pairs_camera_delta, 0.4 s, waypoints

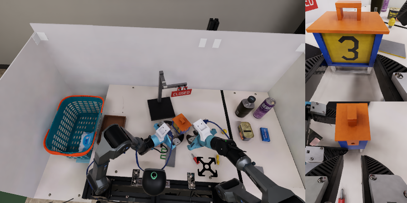R 206 173 913, -35 -1 94, 84 -45 31, 31. L 133 160 997, 78 -26 58, 57 68 -46, 80. Camera 952, 1 -57 -82

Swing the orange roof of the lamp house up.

R: position x=-4 y=-5 z=+6 rotation rx=+0.5 ry=-0.1 rz=-0.1 grip=+1 | L: grip=-41
